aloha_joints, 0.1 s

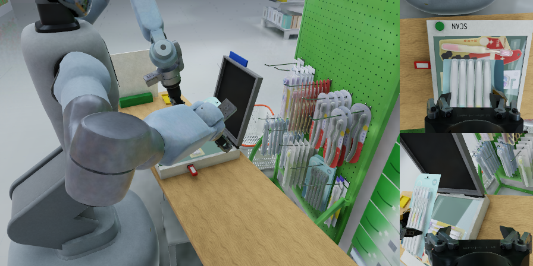R joints -2 -2 -47 128 110 -27 5, 399 -181 660, 47 57 -67, 35 -82 -45, 89. L joints 106 81 -74 -121 -10 2 45, 360 33 631, 24 5 -97, 7 100 7, 70. Camera -36 -909 1229, 38 75 -54, 89 -45 0
[1.858, 1.422, -1.295, -2.112, -0.182, 0.043, 0.780, 0.68, -0.040, -0.043, -0.825, 2.234, 1.916, -0.464, 0.092, 0.86]

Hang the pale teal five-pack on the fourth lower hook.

[1.879, 1.447, -1.348, -2.149, 0.031, 0.000, 0.870, 0.28, -0.011, -0.012, -0.798, 2.275, 2.244, -0.387, 0.325, 0.87]
